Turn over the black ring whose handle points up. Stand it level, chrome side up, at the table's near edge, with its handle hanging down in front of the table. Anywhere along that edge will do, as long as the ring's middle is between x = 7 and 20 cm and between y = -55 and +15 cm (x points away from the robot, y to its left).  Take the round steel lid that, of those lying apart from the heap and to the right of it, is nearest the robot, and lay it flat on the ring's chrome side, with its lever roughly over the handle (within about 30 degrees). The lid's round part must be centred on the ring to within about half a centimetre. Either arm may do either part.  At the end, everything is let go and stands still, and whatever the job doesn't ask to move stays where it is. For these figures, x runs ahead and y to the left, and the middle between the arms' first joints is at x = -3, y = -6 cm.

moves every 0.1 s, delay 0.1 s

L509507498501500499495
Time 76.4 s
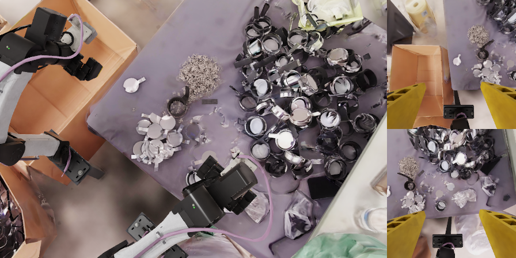C576 R526734276531588536575500434094 L427734363532588535576499435094

L518514496502500498495
L528521495504500497491
L533519497507498495494
L535517500510497493500
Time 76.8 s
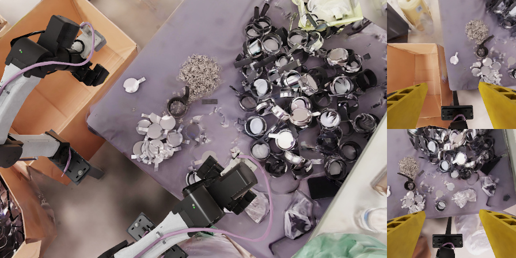C576 R526734276531588536575500434094 L432742360531589532574498432086

L526507505509495493500
L527506507509495492494
L530508507510495492494
L536516502509496492500
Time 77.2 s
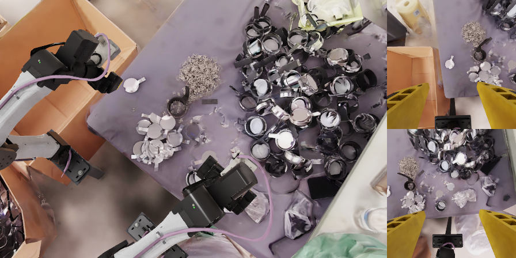C576 R526734276531588536575500434094 L441749358534587536574499432080

L528509502508496493500
L528506505509495492494
L531508506509495491494
L537516502509496492500
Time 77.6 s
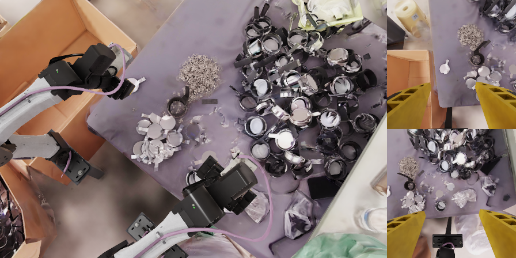C576 R526734276531588536575500434094 L449756356536584540574500432075

L529511504507496493500
L531511506507496493494
L533513505508495492494
L538519502508496492500
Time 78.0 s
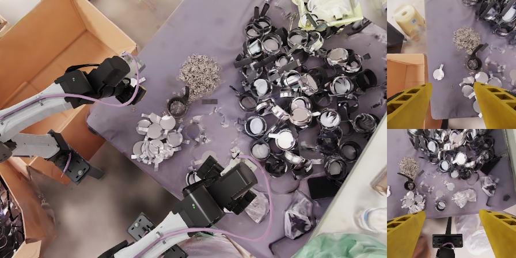C576 R526734276531588536575500434094 L458762355539581543574501432069

L530514502506497493500
L530511505507496492494
L533511504508496492494
L539518500508497492500
